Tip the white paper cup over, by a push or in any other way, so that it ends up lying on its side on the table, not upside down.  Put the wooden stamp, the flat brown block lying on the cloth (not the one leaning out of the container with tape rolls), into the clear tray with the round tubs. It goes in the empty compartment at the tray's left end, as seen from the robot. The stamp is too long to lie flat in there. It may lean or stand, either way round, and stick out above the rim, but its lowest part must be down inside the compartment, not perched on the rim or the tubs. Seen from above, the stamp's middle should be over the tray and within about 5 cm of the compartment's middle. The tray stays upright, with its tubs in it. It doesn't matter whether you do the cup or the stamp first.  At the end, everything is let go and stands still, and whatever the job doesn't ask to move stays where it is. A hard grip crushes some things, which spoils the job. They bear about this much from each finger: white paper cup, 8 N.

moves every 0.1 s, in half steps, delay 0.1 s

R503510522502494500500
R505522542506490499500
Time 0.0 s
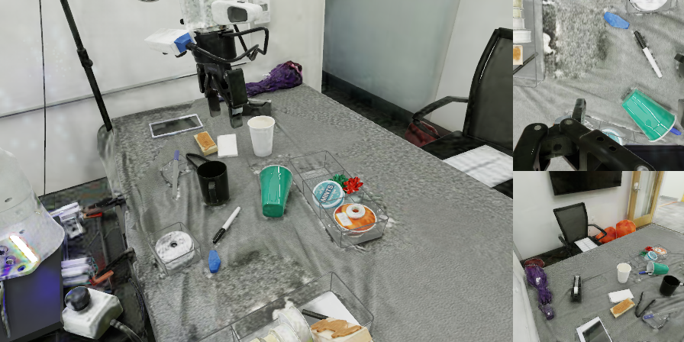C535 R483578400505599486446514583083e369474384

R509534567510482497492
R513544585512478496492
R514546589514476496494
R514548591514474496495
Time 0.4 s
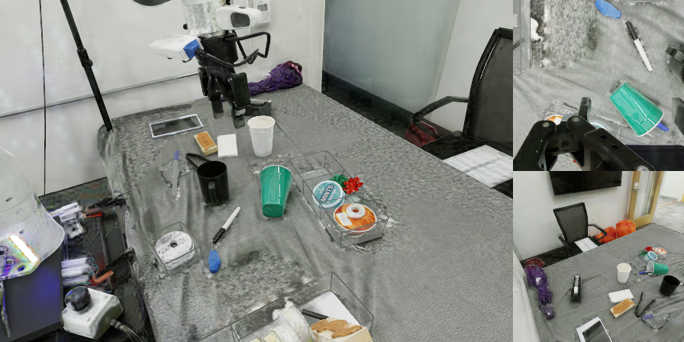C535 R484583411507599490440512579074e372474386

R516546591514474496495
R516546589514474496500
R516546591516474496495
R516546591516474496495
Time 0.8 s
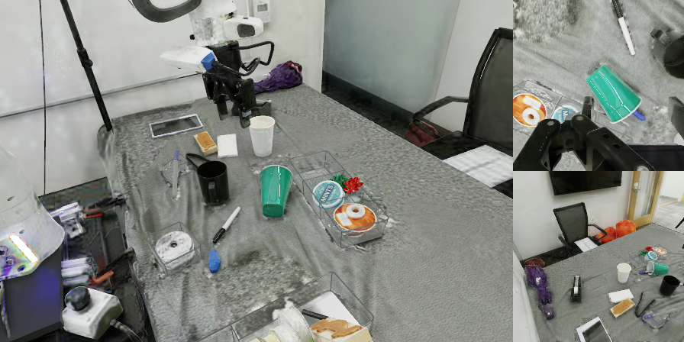C535 R485590424509600497430509571069e377475389

R518546588514474496500
R518546588514474496495
R520544590514474496495
R522544592514476496500
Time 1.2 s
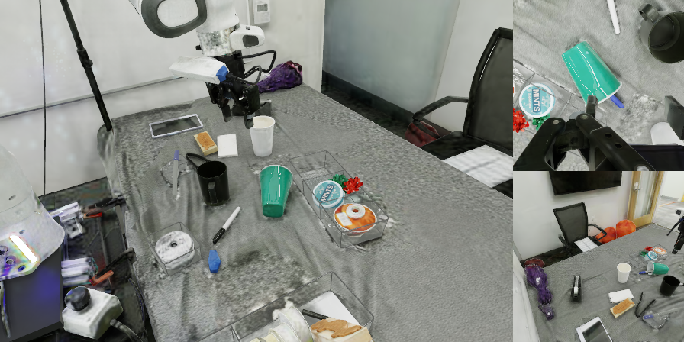C535 R486597437510599504422505563059e383476393

R526542593514476496495
R526544593514474496495
R528544593513474494500
R529544595513474494495
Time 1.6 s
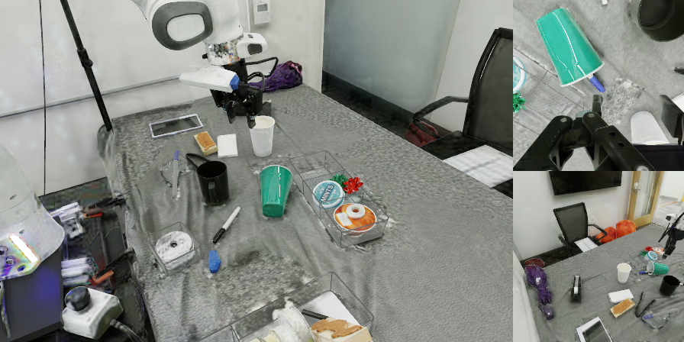C535 R487604450510599512415502553054e389479399

R529544595513474494495
R529544595513474494500
R529544595513476494495
R530542591513476494495
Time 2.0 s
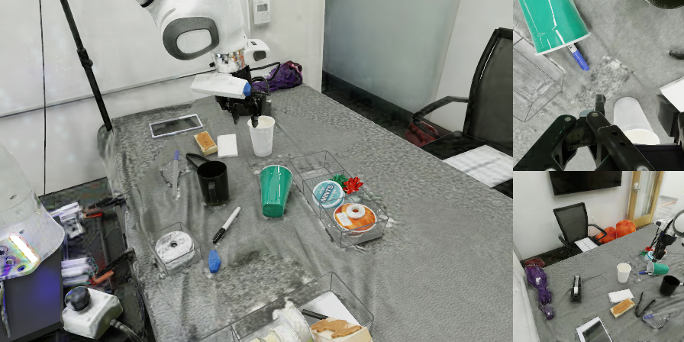C535 R488610463510598519410501543048e396482404

R529538583513478494500
R527532569512482496500
R528526557510486497500
R526520545510488497500
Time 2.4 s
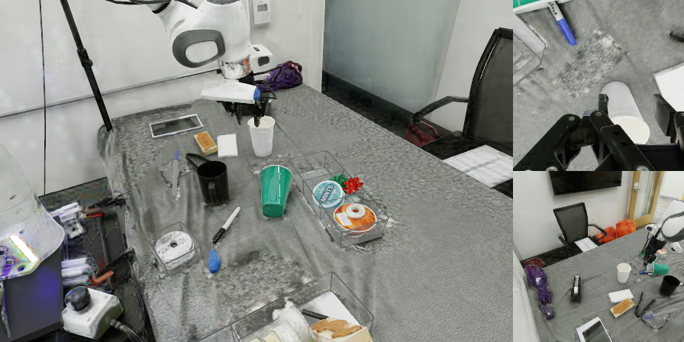C535 R489616474508597524406500534044e401486409

R525514537509490495500
R522512531507490495500
R520510528507492495500
R518508526506492497500
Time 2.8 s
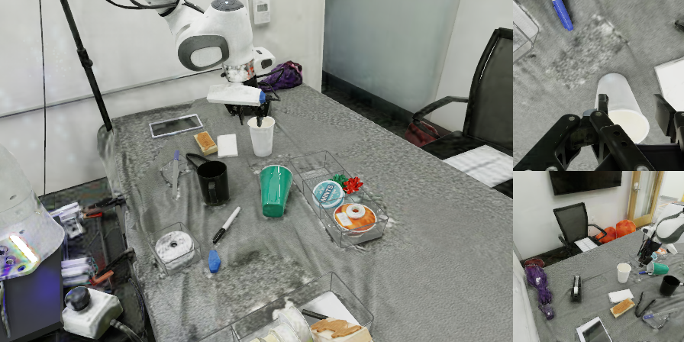C535 R490618478508596526405500530044e404489411

R518506526506494497500
R518506526506494497500
R517506522506494497500
R516504516506496497500
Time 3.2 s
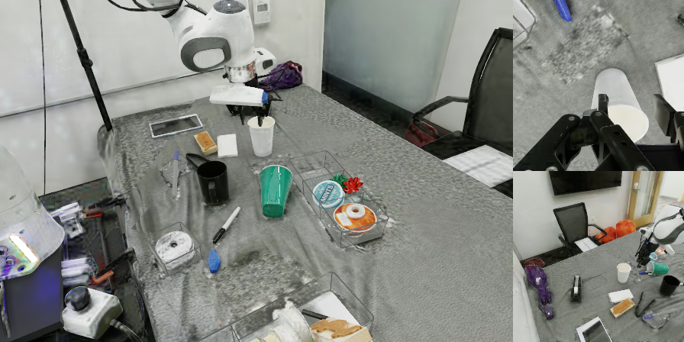C535 R491619481508596527404500528044e406490412

R515502510506498497500
R515500508506498497500
R515498506506498497500
R515498506
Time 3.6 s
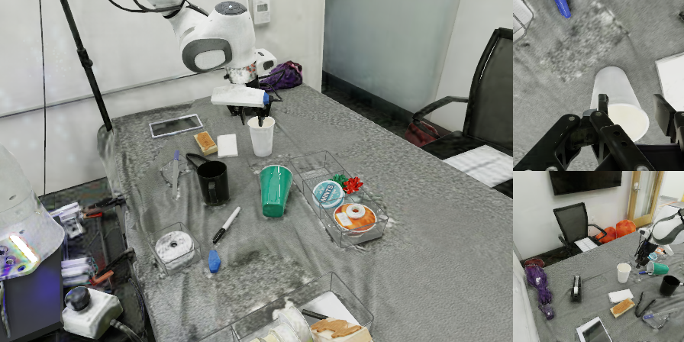C535 R491620482508596528404500527044e407490412

R513498504
R509500505
R503500504
hold
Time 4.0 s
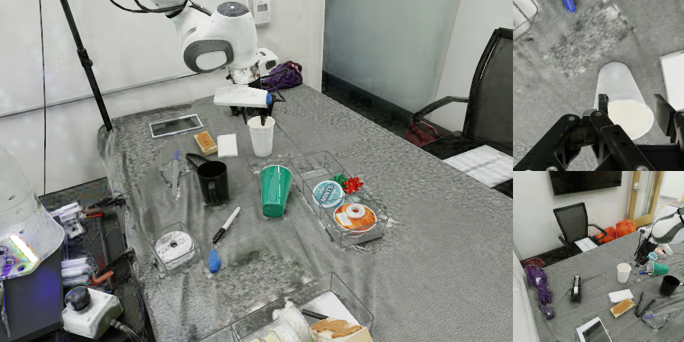C535 R493619482508595530404500526044e407491412

hold
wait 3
R500524500
R499548504
R502574514
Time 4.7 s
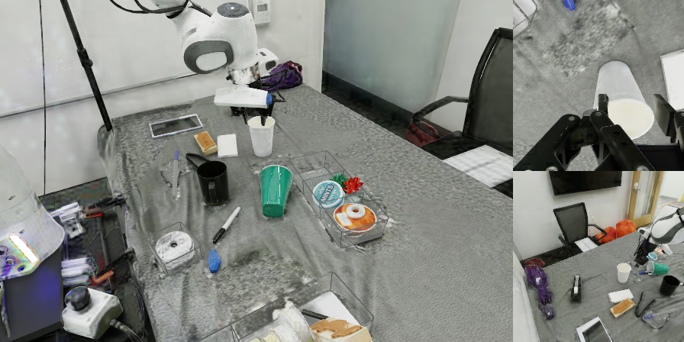C535 R493621483508595530404500526044e409492413

R503592524
R505572522
R513546539
R521518554
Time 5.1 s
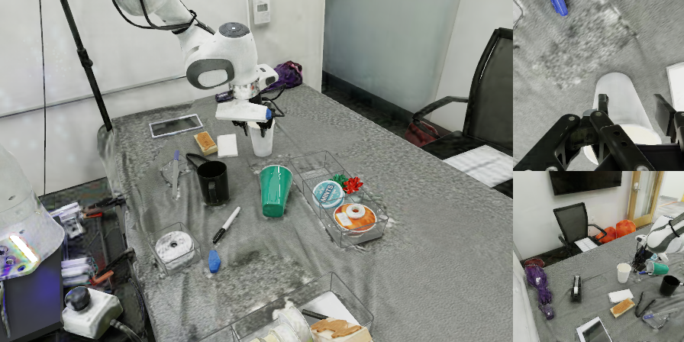C535 R492633485508595530404500526044e414497416

R525496567
R522488576
R518488574
R517490570494502503500
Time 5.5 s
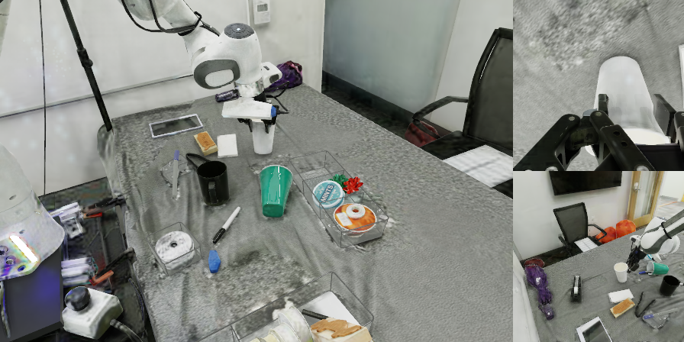C535 R496631496510594533403501525044e416501420

R515484565492502503500
R512478559492502503500
R495456541493502505500
R481434523493504505500
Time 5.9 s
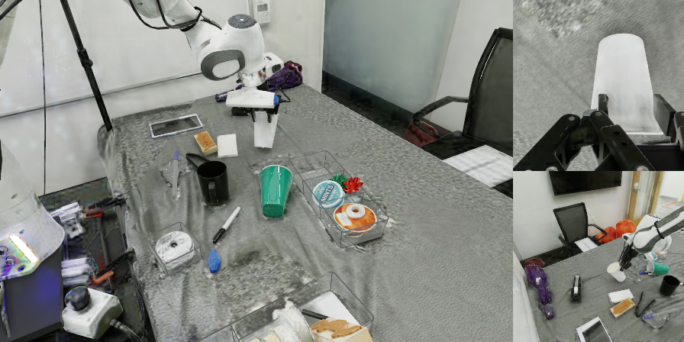C535 R498627506510594533403501525044e415503423

R480446505493504505500
R481460492491504505500
R482476484490502503500
R484488482490502503500
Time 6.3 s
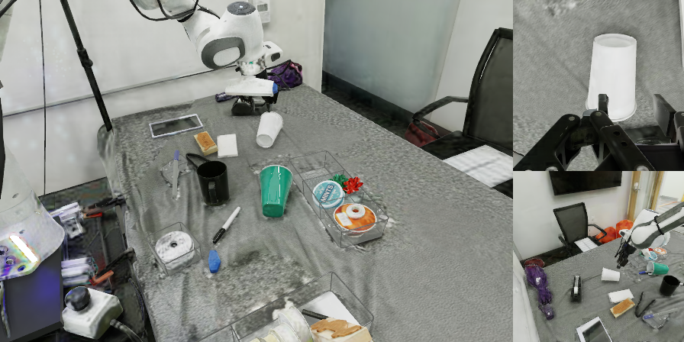C535 R497621509510594534403501525044e413502424

R484494482490504503500
R484494482491504505500
R484492486492502503500
R487490490
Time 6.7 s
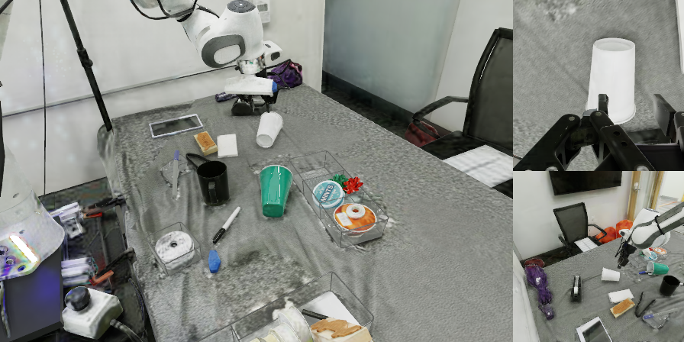C535 R496621508509595531403501526044e413501424

R491492491
R493498493
R497502494
R500502498
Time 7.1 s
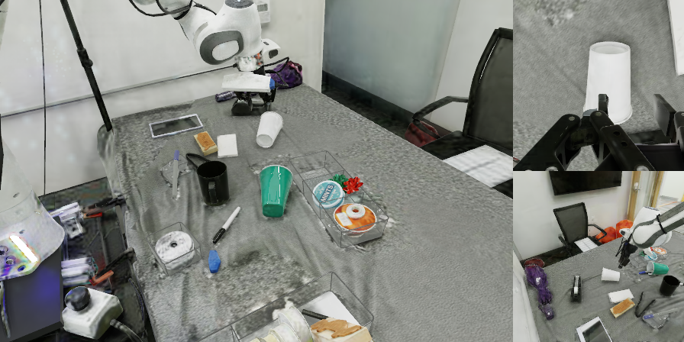C535 R495620506509595529403501526044e411500424

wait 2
R503500504
R503500504
R503500504
R503500504
R503500504
R503500504
R481504509496494501500
R459508511490486499500
R432512517484476498508
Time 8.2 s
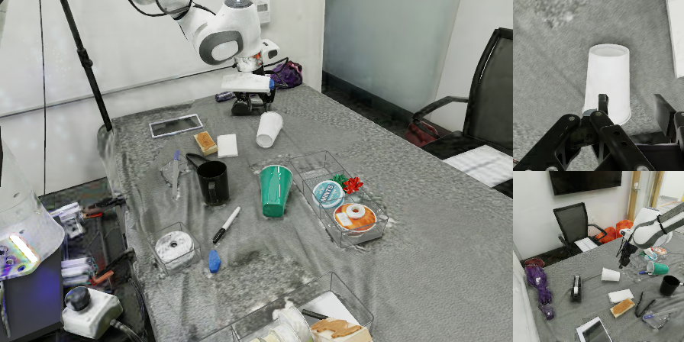C535 R494621507508596528403502523044e410500424

R412514520480472499508
R423510512482476498506
R420510507484478498506
R420510503484480498506
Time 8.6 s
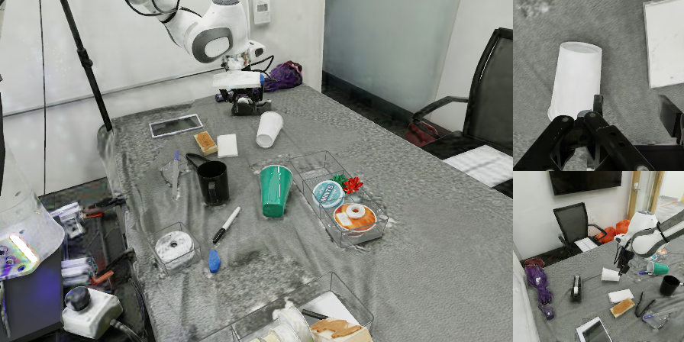C535 R482623512506598521401505509053e407499427

R419510499484480500500
R413512501482478498506
R410514504480476499506
R416514503482478498506
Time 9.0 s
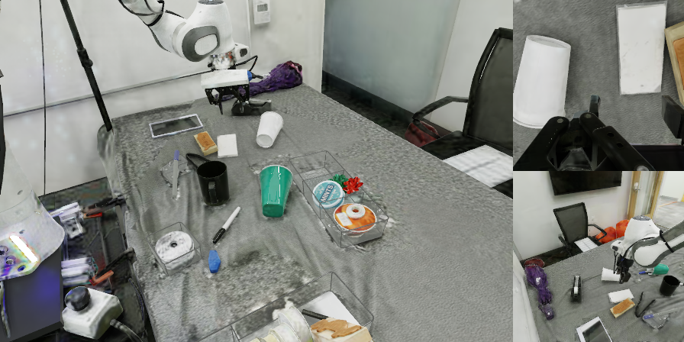C535 R469626513505599513400506496063e403498429

R416520505480474499509
R418522503477472497507
R436518500482478498505
R444520501482478498504
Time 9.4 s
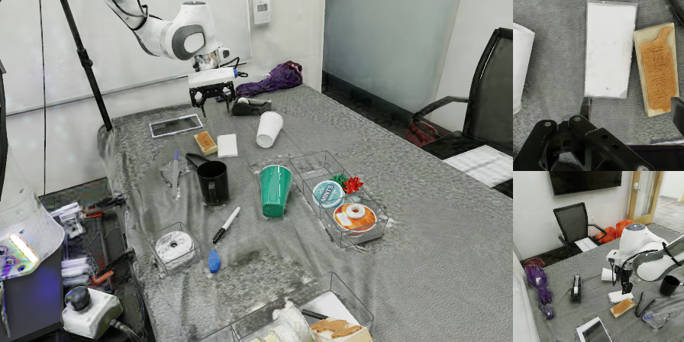C535 R456629515505600504402506481072e399497432

R456522500484480498505
R464524501484480498500
R472524502486484498500
R478528503488486498500
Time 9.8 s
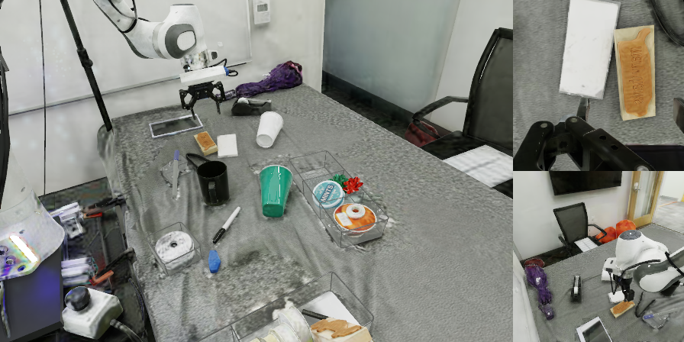C535 R449631515506600497405505470076e396497434

R485528506490488497500
R489528508490488499500
R491526507490488499500
R493524509490488499500
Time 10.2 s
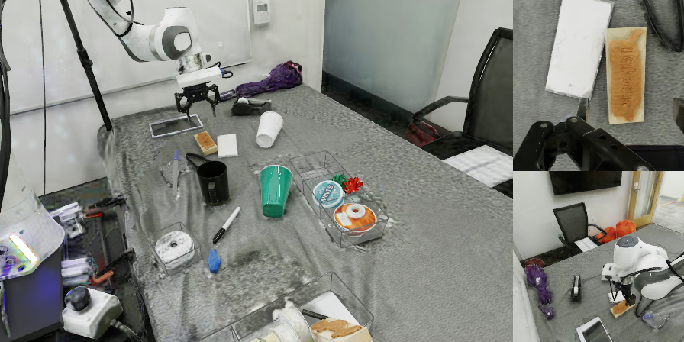C535 R446633515508599493407505464076e395498436

R493524511490488499500
R496522513492490499500
R500520512494492501500
R504516512496494501500
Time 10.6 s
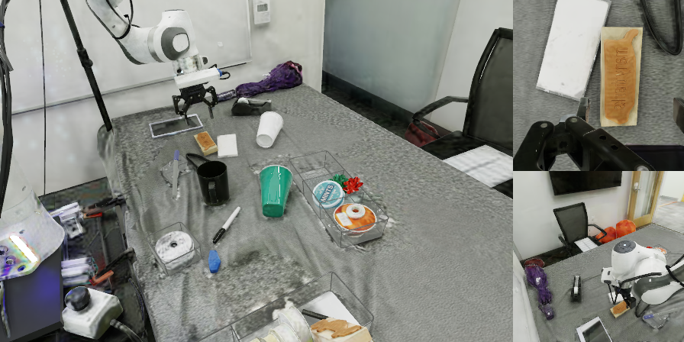C535 R444635515509599490408504460076e395499437

R508514511
R507512509
R507510509
R507510509
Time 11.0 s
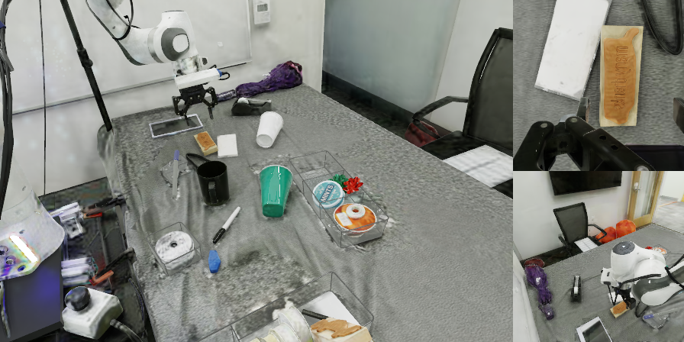C535 R444635515509599490409504460076e395500438

R505510509
R505508507
R503506504
hold
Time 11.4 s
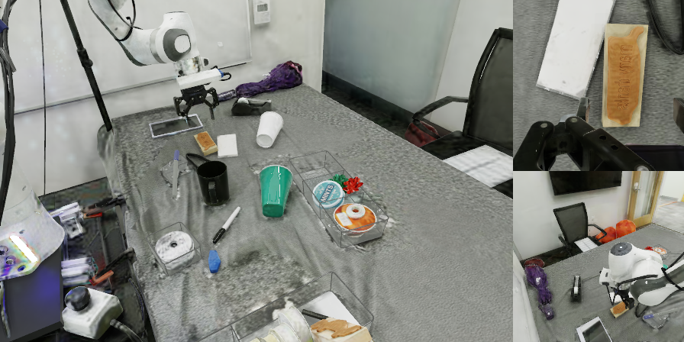C535 R445637516509599489409504458076e395501439

hold
R498496498
R496496499
R496496499
R496498499
R496496499
R496498499
R496498499
R496498499
R494526501503504494500
R492548501504504487500
R490558503506506485500
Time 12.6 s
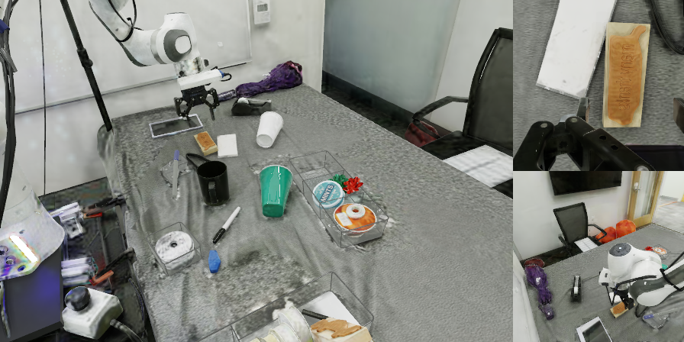C535 R444638516510599489409504458076e395502440

R496566503506504485500
R504564503505504489500
R510556503505504491500
R515548504505504491500
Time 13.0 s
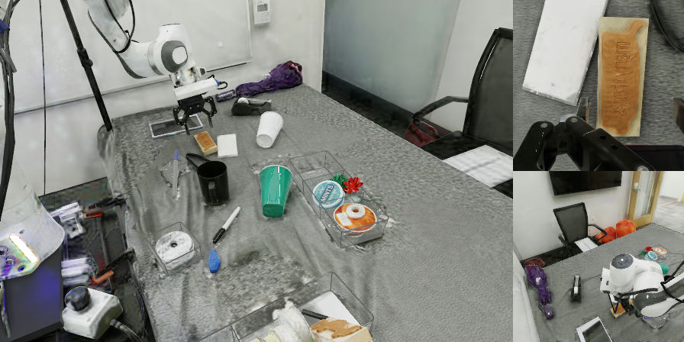C535 R443646516513599489409507459076e394505443

R515540506505502491500
R513534508505502491500
R511532511505502493500
R511532511505502493500
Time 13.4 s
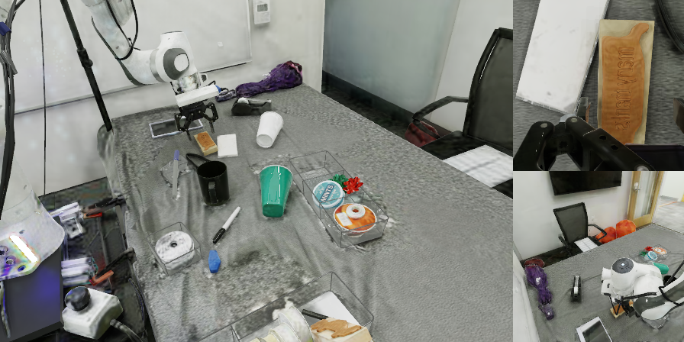C535 R443650515514598489409508459076e395507445

R512532513505502493500
R512528513505502493500
R512524513505502493500
R510518515505502493500
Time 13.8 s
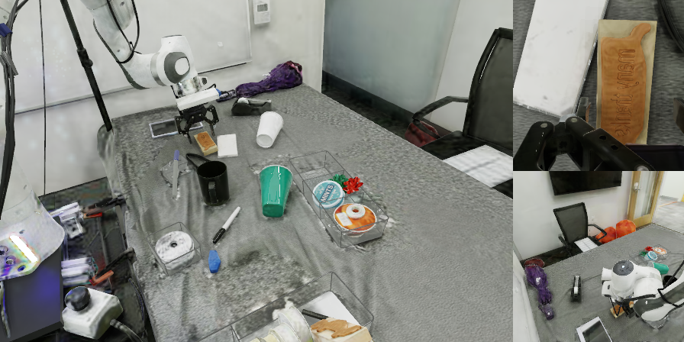C535 R443652514514598489409508459076e395508445

R510514515505502493500
R510514515505502493500
R510514515505502493500
R508514511503502496500
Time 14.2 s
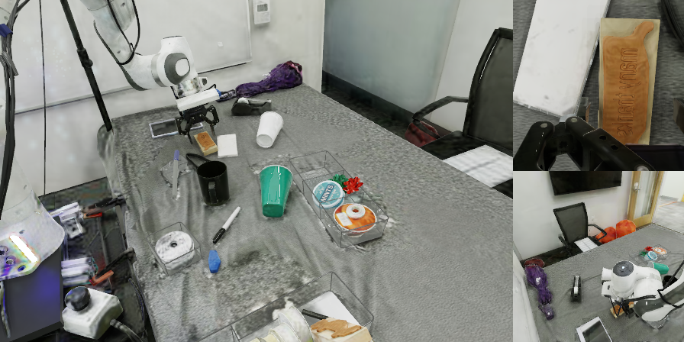C535 R444653515515598490409510459076e395509446

R505510507
R505506505
R502500502
hold
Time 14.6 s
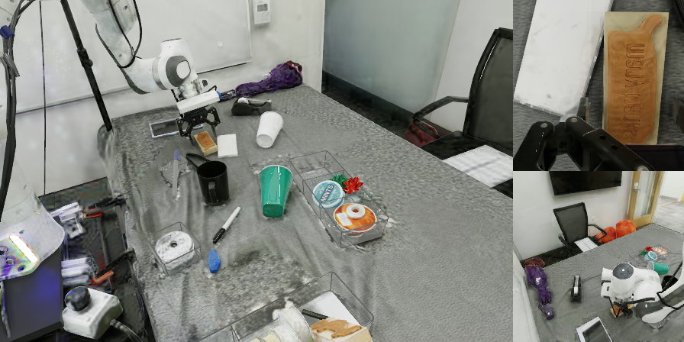C535 R445655516516598491409511460076e396510447

hold
hold
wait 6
R500498498500500500460
R500498498500500500460
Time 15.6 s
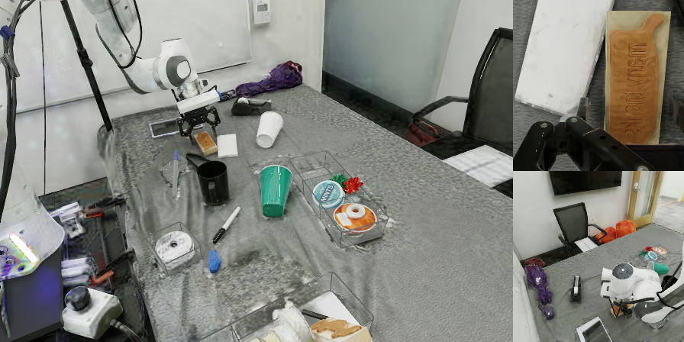C535 R445655517516598491409511460073e396510447

R500498498500500500460
R500498498500500500460
R498498498500500500460
R498498498500500500460
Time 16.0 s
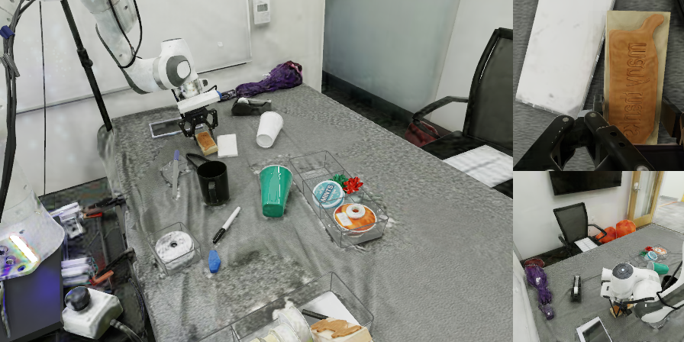C535 R445654517516598491409511460051e396510447

R498498498500500500460
R498498498500500500460
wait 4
R500474498502504500490
R500450498502506500490
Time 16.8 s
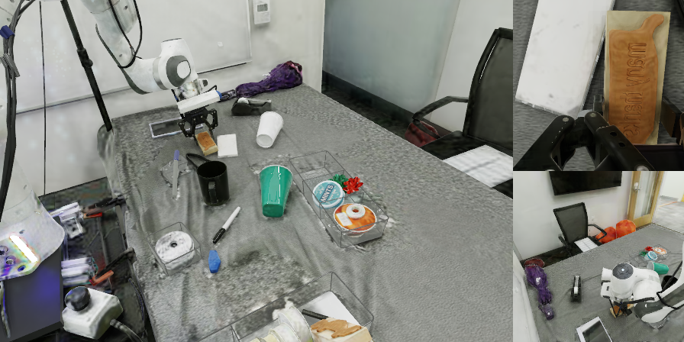C535 R445654517516598491409512460051e395509446

R501406496508518499490
R503372492512532498490
R508354481514542498490
R508348473516546500490
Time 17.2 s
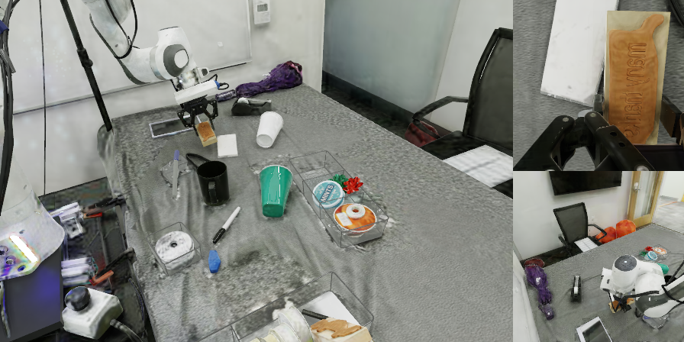C535 R447640519519598496405517472051e393502441

R519366461516548502490
R528384452516548502490
R541418444515546504490
R553442441515544504490
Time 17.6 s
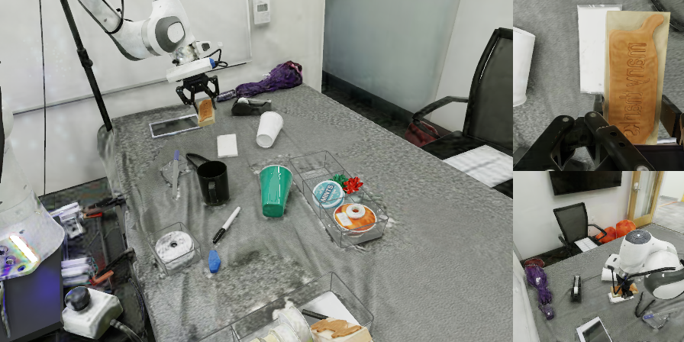C535 R453621514521598501402521497051e390492431

R548464449513536504490
R555480454512534502490
R559490460514532502490
R567496459516532500490
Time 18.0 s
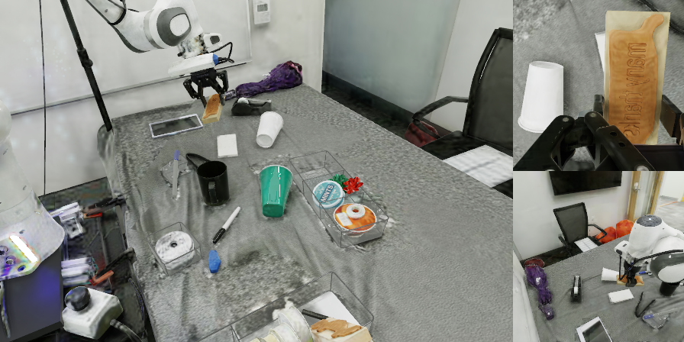C535 R463616506521598502403521516051e390488425

R575498458516532500490
R579498455516532500490
R579498457516530500490
R555498475512522500490
